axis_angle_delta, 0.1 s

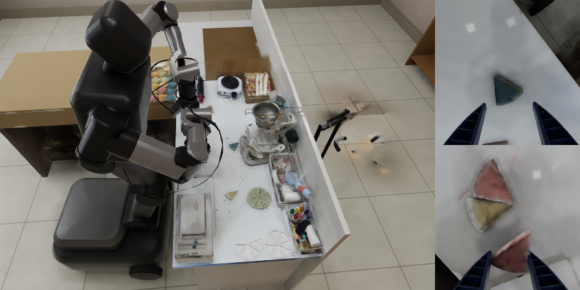R 238 31 50, -1 1 -100, 90 -43 -1, 41. L 190 316 58, 0 0 -100, -80 60 0, 55. Camera 312 -739 1142, 2 62 -79, 100 -2 0

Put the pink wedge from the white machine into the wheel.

right position: -0.9 0.4 -0.3; rotation: -0.70 -0.16 0.70 1.3; gripper: 3.0
left position: 0.0 0.0 0.0; gripper: 5.6
